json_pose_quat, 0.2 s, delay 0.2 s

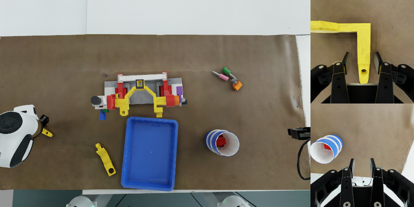R 430 -455 307, -1 0 -100, 9 -100 0, 36. L 429 565 27, -10 34 -93, 84 -48 -27, 48. Camera 459 2 858, 12 0 -99, -1 -100 0
{"right": {"position": [0.430, -0.455, 0.307], "rotation": [0.001, -0.999, -0.044, 0.003], "gripper": 0.036}, "left": {"position": [0.429, 0.565, 0.027], "rotation": [0.177, -0.859, -0.480, -0.038], "gripper": 0.048}}

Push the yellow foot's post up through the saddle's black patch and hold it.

{"right": {"position": [0.430, -0.455, 0.308]}, "left": {"position": [0.434, 0.569, 0.022], "rotation": [0.184, -0.857, -0.479, -0.041]}}
